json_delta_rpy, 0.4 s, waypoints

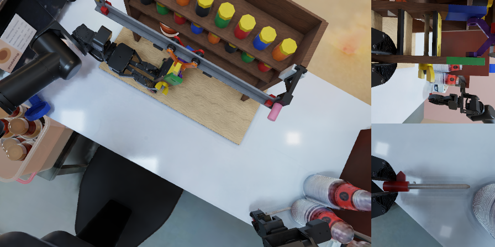R 228 -428 52, 1 0 -100, -76 -65 -1, 17. L 462 54 114, -1 -99 -16, -100 1 0, 12. Camera 303 -47 840, 12 -4 -99, 47 -88 9

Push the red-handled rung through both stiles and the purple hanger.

{"right": {"position": {"x": 15.8, "y": 50.7, "z": 29.8}, "rotation": {"roll": 2.2, "pitch": 0.2, "yaw": 9.4}, "grip": 0.00}, "left": {"position": {"x": -0.4, "y": -2.0, "z": 0.0}, "rotation": {"roll": 0.0, "pitch": 0.1, "yaw": 0.0}, "grip": 0.00}}
